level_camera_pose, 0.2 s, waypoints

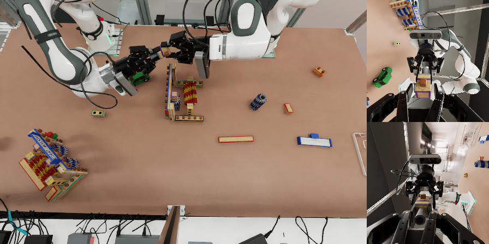R -94 535 458, 92 -19 35, 23 97 -5, 32. L -65 530 468, -96 24 15, -23 -97 6, 53. Camera 935, 0 95 32, 100 0 0
R477634364592481535523597495032 L484632367404524515477403506053

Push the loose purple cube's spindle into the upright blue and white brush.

R477634365592480535523597495000 L484632367404524515477403505012
